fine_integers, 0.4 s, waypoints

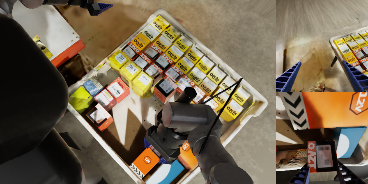R 221 -185 109, -34 -2 -94, 5 -100 0, 54. L 443 321 245, 80 -21 -56, -26 -97 -1, 103. Camera 147 -193 1104, 17 20 -96, 75 -66 0
22090,-18507,10934,30821,781,-5479,5382,44340,32065,24505,26572,-3611,14071,10340

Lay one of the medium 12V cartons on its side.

22874,-18371,8411,30889,809,-5256,1404,44340,32065,24505,26572,-3611,14071,10340
